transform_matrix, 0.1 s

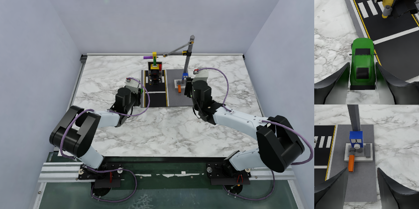R 393 -145 159, 96 1 -27, 1 -100 2, 44. L 392 147 70, 88 -28 -37, -30 -95 2, 39. Camera -108 40 840, 49 -1 -87, -1 -100 0
right matrix: 0.273 0.011 0.962 0.393 0.023 -1.000 0.005 -0.145 0.962 0.021 -0.274 0.159; gripper: 0.044
left matrix: 0.361 -0.299 0.883 0.392 -0.093 -0.954 -0.284 0.147 0.928 0.020 -0.373 0.070; gripper: 0.039

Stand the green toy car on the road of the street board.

right matrix: 0.273 0.009 0.962 0.393 0.023 -1.000 0.003 -0.145 0.962 0.021 -0.273 0.159; gripper: 0.045
left matrix: 0.348 -0.060 0.936 0.371 -0.004 -0.998 -0.062 0.110 0.938 0.018 -0.347 0.070; gripper: 0.000
